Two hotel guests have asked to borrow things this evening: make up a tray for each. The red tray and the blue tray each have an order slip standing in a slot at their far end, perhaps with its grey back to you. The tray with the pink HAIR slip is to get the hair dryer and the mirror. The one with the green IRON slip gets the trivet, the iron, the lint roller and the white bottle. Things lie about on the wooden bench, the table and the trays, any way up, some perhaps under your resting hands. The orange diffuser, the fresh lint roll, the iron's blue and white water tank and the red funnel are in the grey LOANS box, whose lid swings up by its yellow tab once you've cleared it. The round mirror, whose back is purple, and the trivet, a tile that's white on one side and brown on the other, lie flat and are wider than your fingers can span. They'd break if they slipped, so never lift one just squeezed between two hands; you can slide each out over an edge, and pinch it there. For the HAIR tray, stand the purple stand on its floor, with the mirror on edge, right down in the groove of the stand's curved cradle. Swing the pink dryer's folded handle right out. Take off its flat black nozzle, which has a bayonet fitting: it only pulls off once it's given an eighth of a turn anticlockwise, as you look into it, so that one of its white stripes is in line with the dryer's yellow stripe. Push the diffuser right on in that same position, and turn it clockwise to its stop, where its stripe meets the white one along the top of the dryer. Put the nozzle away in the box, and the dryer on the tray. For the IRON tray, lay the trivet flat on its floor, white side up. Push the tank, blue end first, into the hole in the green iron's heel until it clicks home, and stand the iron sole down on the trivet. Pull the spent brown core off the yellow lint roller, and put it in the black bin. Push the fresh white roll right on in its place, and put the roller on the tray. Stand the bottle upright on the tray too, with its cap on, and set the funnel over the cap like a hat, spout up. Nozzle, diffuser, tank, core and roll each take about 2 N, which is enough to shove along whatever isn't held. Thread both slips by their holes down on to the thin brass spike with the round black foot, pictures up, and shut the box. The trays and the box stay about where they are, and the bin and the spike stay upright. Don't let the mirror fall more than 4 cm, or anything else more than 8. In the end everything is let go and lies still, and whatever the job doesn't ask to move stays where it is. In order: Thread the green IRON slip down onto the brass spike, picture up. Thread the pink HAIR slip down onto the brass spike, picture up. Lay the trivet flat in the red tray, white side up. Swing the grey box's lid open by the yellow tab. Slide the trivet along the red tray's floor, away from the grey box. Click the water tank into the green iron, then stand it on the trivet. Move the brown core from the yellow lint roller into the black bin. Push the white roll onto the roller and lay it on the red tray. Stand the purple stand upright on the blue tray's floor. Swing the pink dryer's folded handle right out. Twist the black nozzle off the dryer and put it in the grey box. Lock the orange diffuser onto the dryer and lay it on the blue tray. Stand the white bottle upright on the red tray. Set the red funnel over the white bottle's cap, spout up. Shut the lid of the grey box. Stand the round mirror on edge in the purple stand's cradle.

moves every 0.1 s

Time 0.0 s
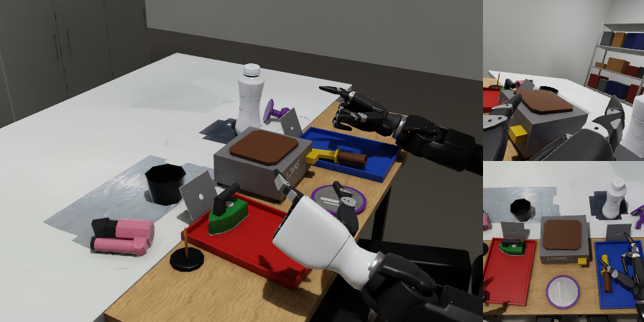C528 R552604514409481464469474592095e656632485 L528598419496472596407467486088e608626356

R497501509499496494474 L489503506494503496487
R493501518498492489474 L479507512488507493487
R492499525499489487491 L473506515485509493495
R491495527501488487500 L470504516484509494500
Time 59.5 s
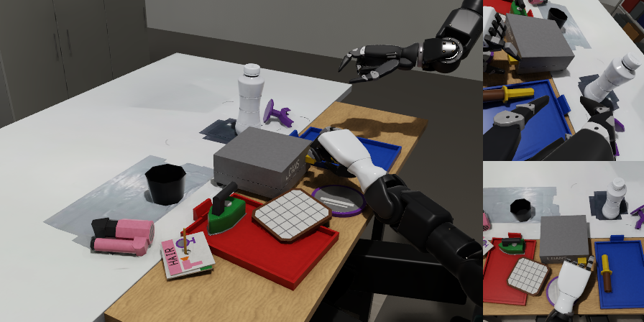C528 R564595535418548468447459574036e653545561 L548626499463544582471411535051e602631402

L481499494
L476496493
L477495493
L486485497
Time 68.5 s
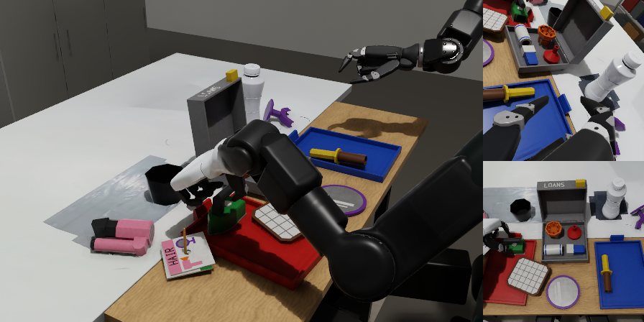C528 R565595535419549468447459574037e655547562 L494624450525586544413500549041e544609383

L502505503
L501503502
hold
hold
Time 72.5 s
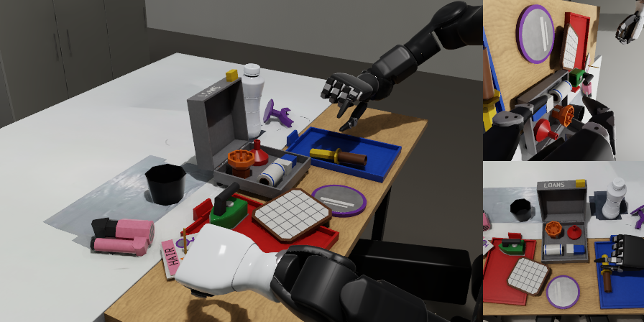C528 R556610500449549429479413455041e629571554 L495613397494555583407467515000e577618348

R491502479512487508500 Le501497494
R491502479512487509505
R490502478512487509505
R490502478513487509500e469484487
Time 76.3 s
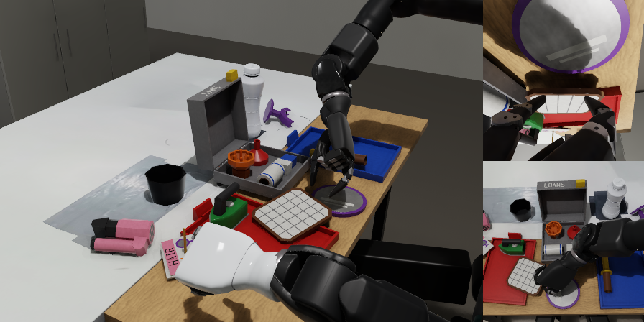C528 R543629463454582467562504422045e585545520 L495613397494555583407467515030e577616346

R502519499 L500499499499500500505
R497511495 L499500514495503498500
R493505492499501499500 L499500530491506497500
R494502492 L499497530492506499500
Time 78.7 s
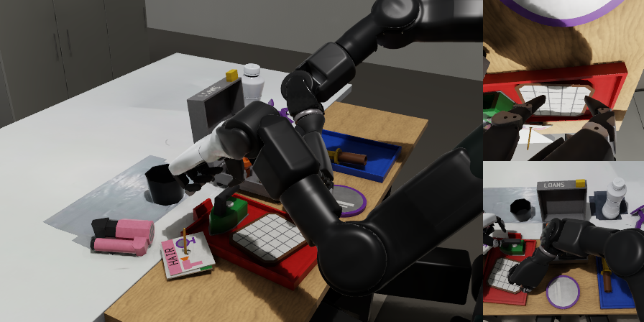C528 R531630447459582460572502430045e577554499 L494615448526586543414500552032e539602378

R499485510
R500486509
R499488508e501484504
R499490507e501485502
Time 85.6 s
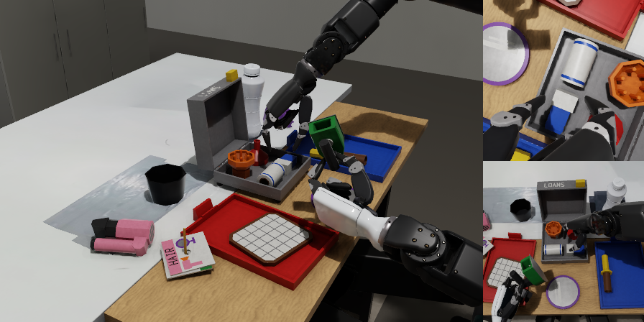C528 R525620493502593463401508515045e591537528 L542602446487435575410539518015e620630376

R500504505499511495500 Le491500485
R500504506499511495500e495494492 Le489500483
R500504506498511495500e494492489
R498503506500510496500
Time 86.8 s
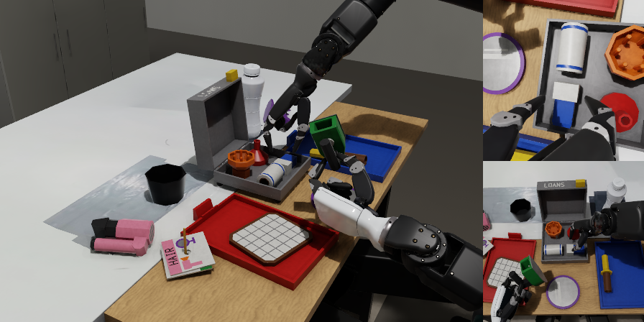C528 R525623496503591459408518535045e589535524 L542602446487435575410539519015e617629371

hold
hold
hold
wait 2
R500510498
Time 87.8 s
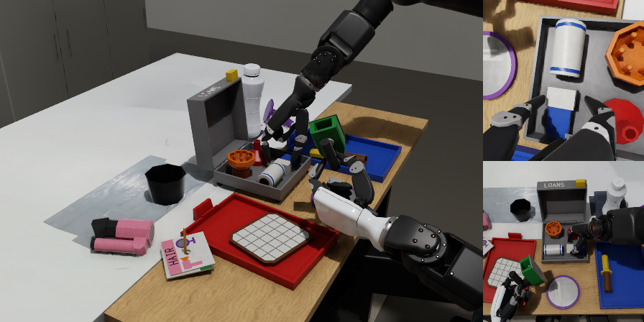C528 R525630495502591459408517535045e587539522 L542602446487435575410539519015e616629371

R502513496
R500505497501499500494
R500502498500499500494
R501502500500500500488
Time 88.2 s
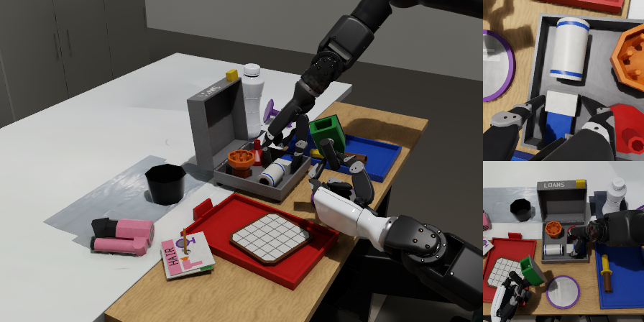C528 R525631494502591459407517534038e585540520 L542602446487435575410539519015e616629371

R501502500500500500488
R501502501500500499488
R501502501500500499488
R501502500500500499494
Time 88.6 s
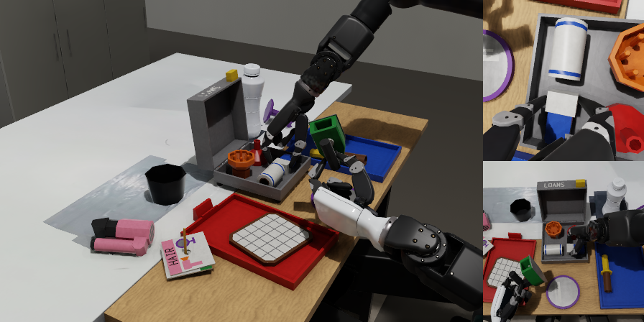C528 R524631494501591459407517534034e585540520 L542602446487435575410539519015e616629371

R501502500500500500494
R502498500500500499494
R502495500500501499504
R500485501
R501479500
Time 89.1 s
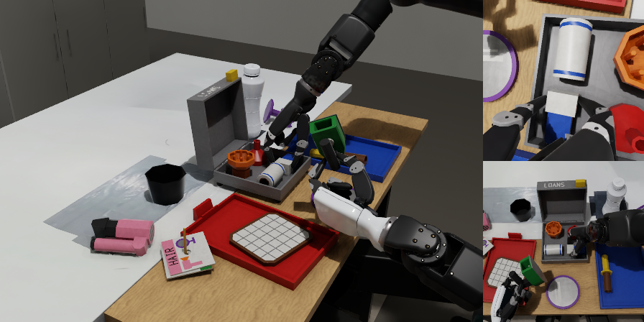C528 R526630493503591459408518534034e586538520 L542602446487435575410539519015e616629371

R498473502
R496470502
R497479502
R497488502
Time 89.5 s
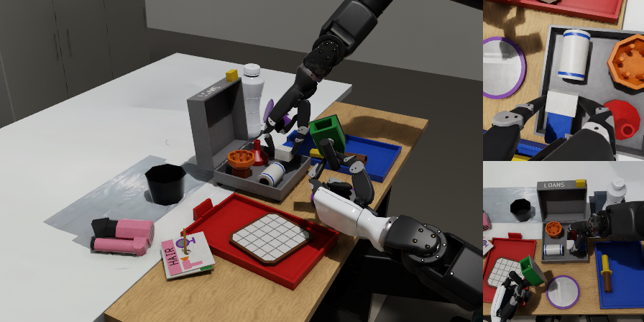C528 R525623494502591459408517534034e587533520 L542602446487435575410539519015e616629371

R499495501e499494496
R499497501e499495496
R498496500
R498495498
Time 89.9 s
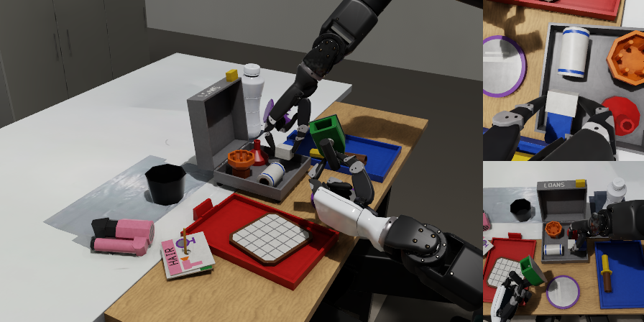C528 R525623495502591460408518535034e587532519 L542602446487435575410539519015e616629371

R499497499
hold
hold
hold
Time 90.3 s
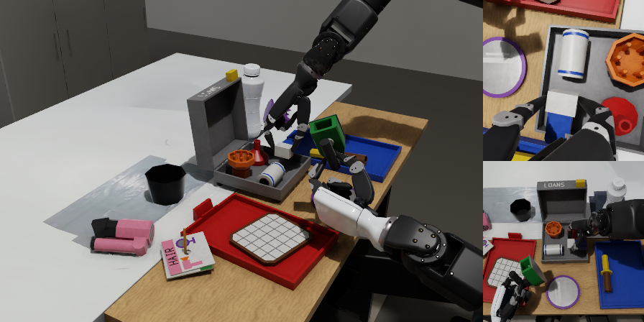C528 R525622494502591460408518535034e587531520 L542602446487435575410539519015e617629371

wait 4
R499487493492500501500 L504500500
R499475485485500501500 L508499500501501499500
R499478491488500501500 L507499500
R500476494488501502500 L504500499e498498492
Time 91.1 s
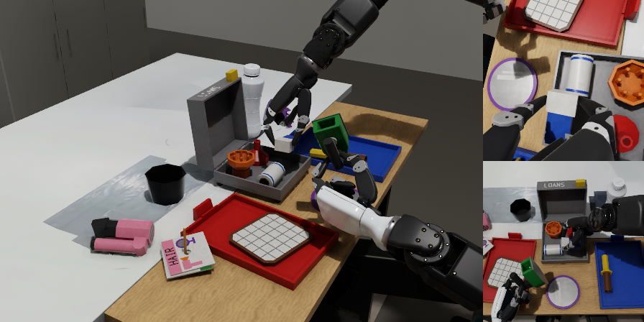C528 R525615489501584446407521531034e589530522 L543601446487434574410539520015e617629370

R501471488484501502500 Le495499491
R501476491487501501500
R501477493488501502500
R502472487485500502500
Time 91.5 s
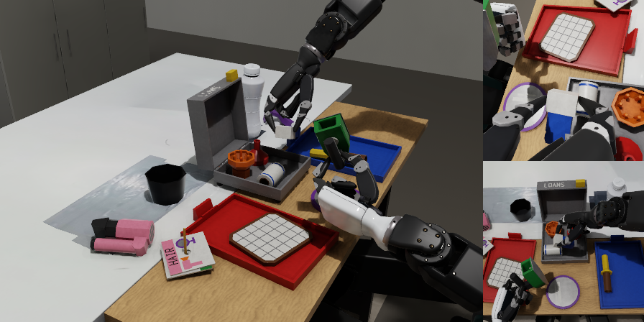C528 R524604483498572431407523527034e593528527 L544601446488434574410539520015e616629368

R502476489487500502500
R503476491488501502500 Le495499493
R505473488486501502500 Le494499493
R504476489487500502500
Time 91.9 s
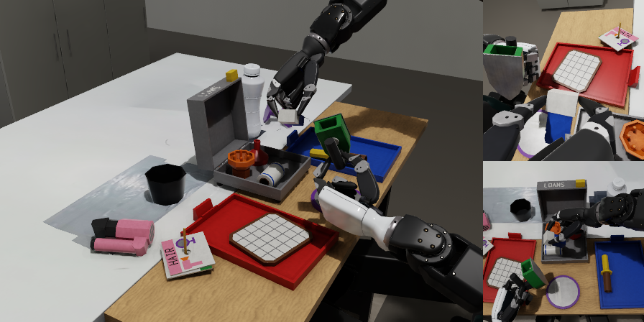C528 R525594477495559419406524523034e596528531 L544601446488434574410539520015e615629367

R504476490487500502500e510508515
R505474487484500502500
R505480490487500501500
R507482490486499501500
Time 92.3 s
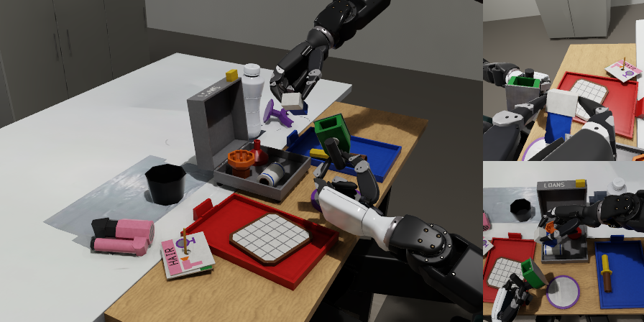C528 R526584471494542410404524518034e599530535 L544601446487434574410539520015e615629366

R508476484483498502500
R506483489488499501500 Le495499495
R507489489487499499500e505522510 Le495499494
R508487484483499499500e504531511
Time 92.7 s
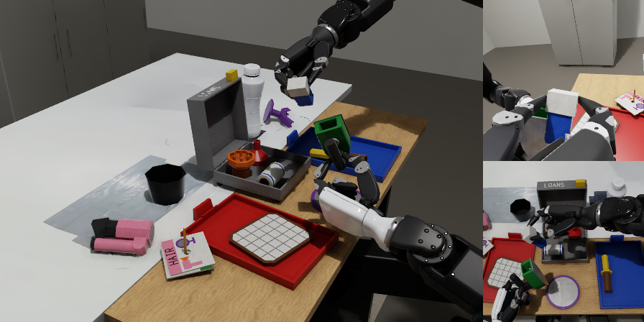C528 R528574464495523403403523511034e600535537 L544602446487434574410539520015e614628365

R508496489487499498500
R507504490489499497500
R506502487487499498500
R506500485487499499500e500534503
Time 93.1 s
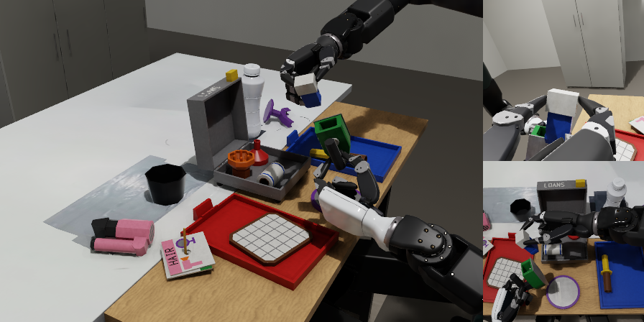C528 R530572459496506400403525505034e600543539 L544602446487434574410539520015e614628365

R505504490492499498500e502529503
R504507494493500497500
R503508494494500497500
R504506492494500498500
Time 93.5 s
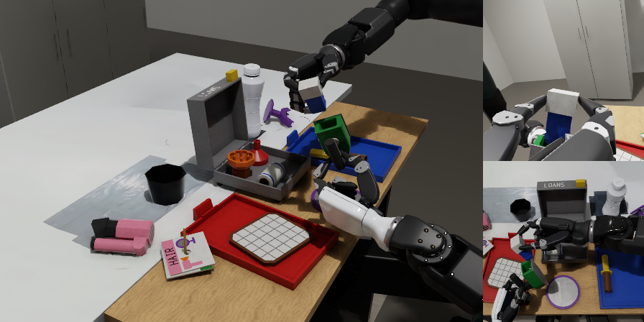C528 R531573456497498400404527502034e600552539 L544602446487434574410539520015e614628365

R503503491494500499500e502525499
R503503492494500498500e503527499
R503507493493500497500
R504509494495500497500
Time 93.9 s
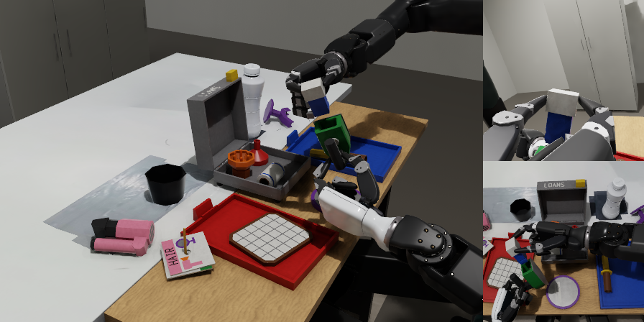C528 R532573453497489401404528500034e601559539 L544602446487434574410539520015e614628365

R502506496497500499500
R501501499 Le496500497
Le496500497
hold
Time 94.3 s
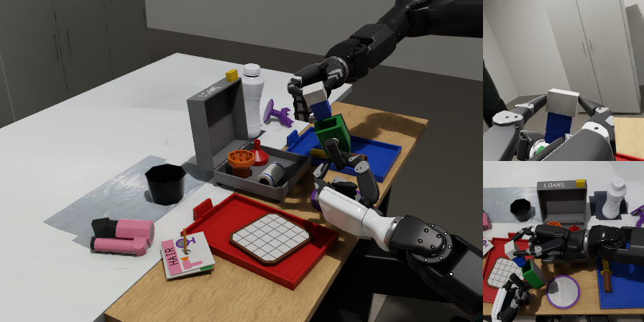C528 R532574452497487401404529499034e600561538 L544602446487434574410539520015e613628364

hold
hold
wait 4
R502506502501500499500
R503510503
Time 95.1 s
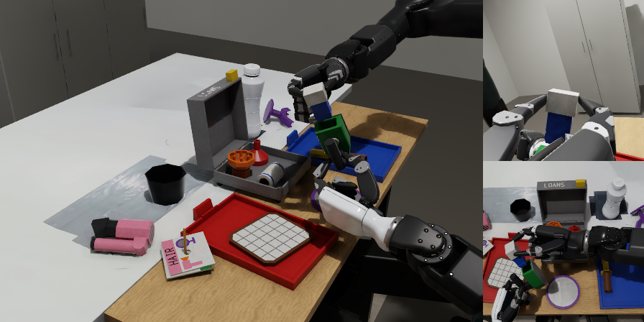C528 R533575452497488401404529499034e601561539 L544602446487434574410539520015e613628364

R503510503
R503510504e506514503
R503509503e507516503
R503510503499501497500
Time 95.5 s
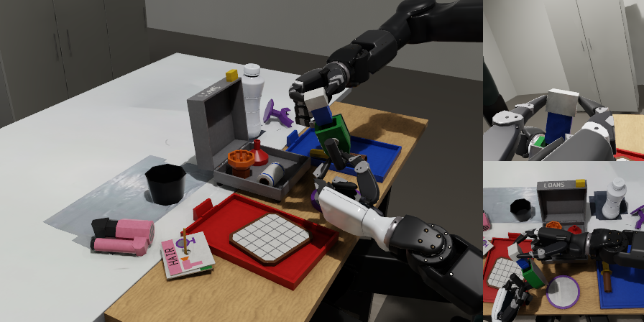C528 R533577453496488401404528500034e602565539 L544602446487434574410539520015e613628364

R504512502
R505510502
R505509502
R503506502
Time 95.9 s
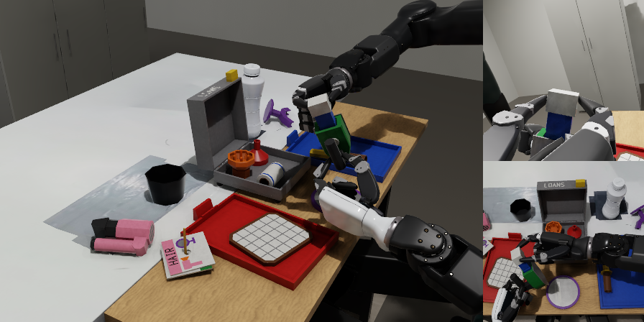C528 R535580454496487401405530500034e604568540 L544602446487434574410539520015e613628364

R501504501e503506501
R500503501e502506500
R500503501
R500503500
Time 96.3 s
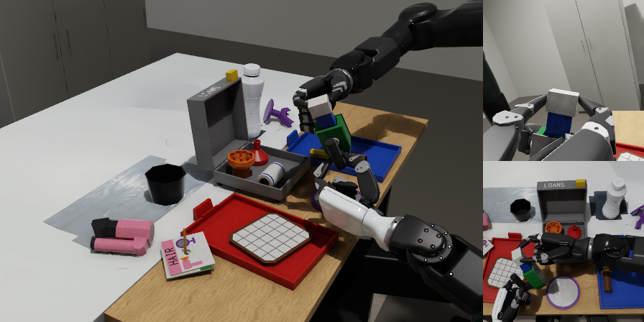C528 R535580454496487401404530500034e604569540 L544602446488434574410539520015e613628364

R501502500
hold
hold
hold
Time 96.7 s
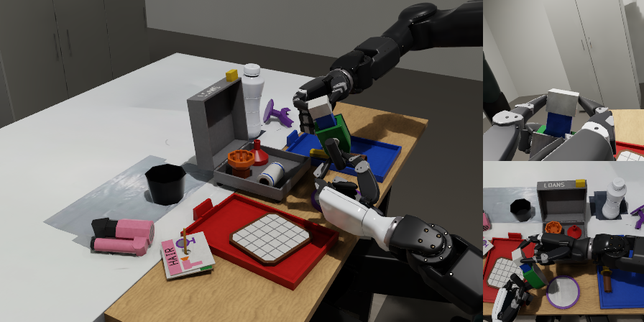C528 R535581454496487401405530500034e605569540 L544602446487434574410539520015e613628364

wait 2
R503507502
R506512503
R506512504
R505511504
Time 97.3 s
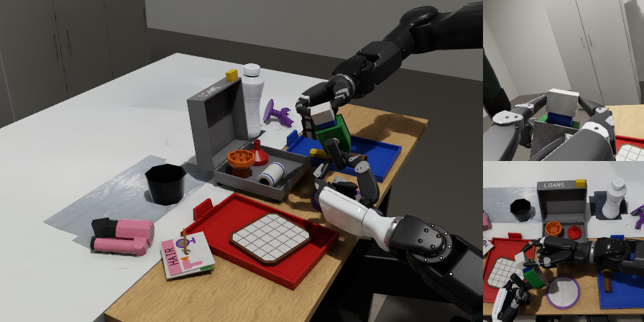C528 R537584454496488401405530500034e606571540 L544602446487434574410540520015e613628364

R505508503e508515501
R505509502e508515501
R504509502
R505510501
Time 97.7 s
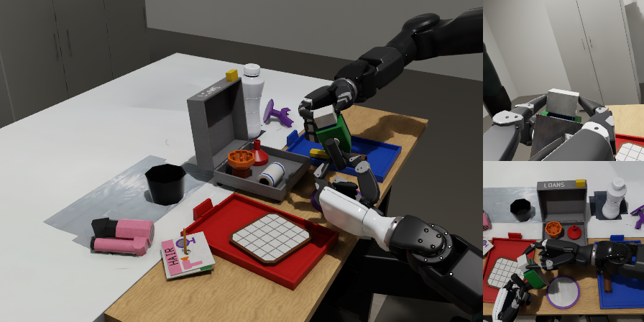C528 R538586455496487401404530500034e608575540 L544602446488434574410540520015e613628364

R505509501
R505509502
R503507502
R503507502e504508500
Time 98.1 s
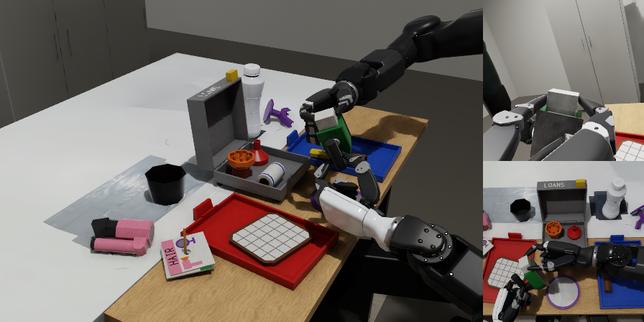C528 R539587455496487401404529500034e609576540 L545602446488434575411540520015e613628364

R503506501e504507500 L499498499
R503506500 L499498499
R503505500
R503506500
R502505500
R502505500
R502505500
R499498498
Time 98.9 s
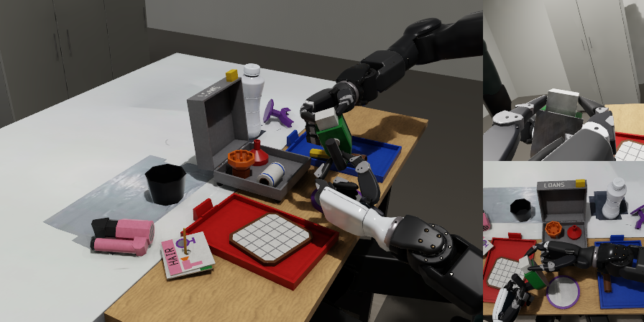C528 R539587455496486401404529500034e609577540 L545602446488434574411540520015e613628364

R495491496
R495492497501499500525
R497495499500500501525
R498497501500500501513 L502503503
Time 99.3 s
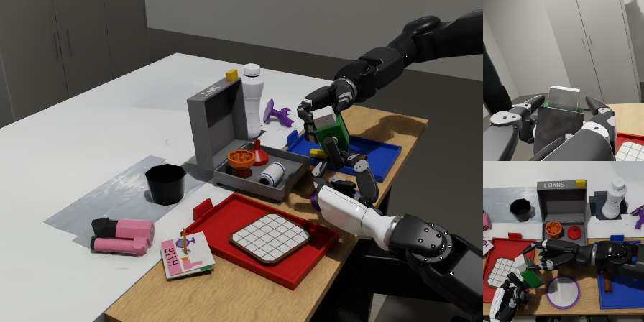C528 R538586455496487401405530500048e608576540 L543600445487433573410538519015e613628364

R499496500 L503505504
R497492511 L503504504
R496488523 L502503502
R494490531504500502500 L495503502496505506500
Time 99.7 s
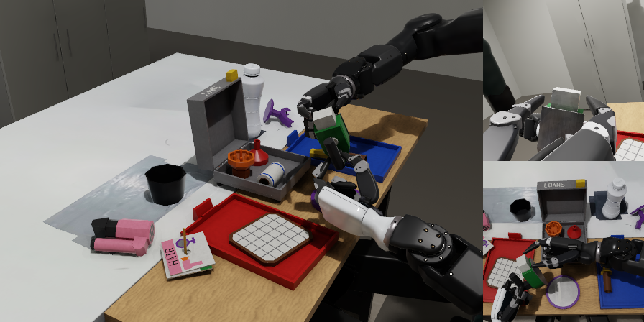C528 R538585459498487401405531498048e610574542 L544601446489434574410538520015e611628363

R494492532508499504500 L487503501493509512500
R496496529512497507500 L481502499491510515500
R497500526515496509500 L480500499491510516500
R498502523516495510500 L481500500490510516500
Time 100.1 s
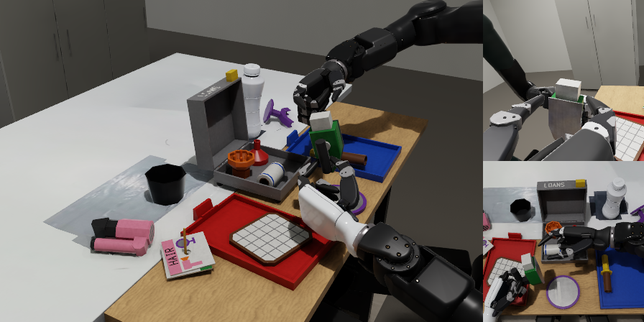C528 R538586470504505400403524497048e611567545 L538603446511443581408525530015e597626358

R499500522516494510500 L481500500490509516500
R500500521516493511500 L481500499490509516500
R500500520515493512500e500488503 L481501499489509515500
R502501518514493511496e502492503 L480502499488508515500
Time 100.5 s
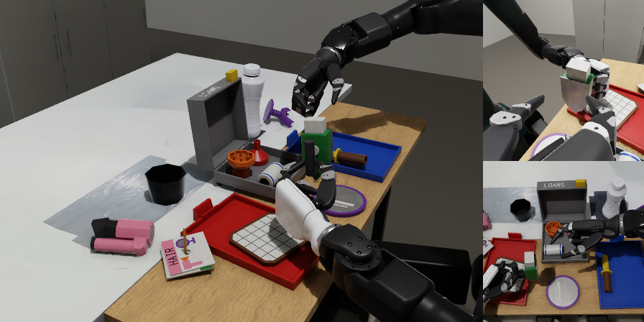C528 R540590478512529405401513491048e611561547 L532605446531458585409512539015e581622353

R503501516513494511500 L480501500487508515500
R504502515513493512500 L481501500487508515500
R505502514513493512500 L482501500487508514500
R506504513513493512500 L481502500486507514500
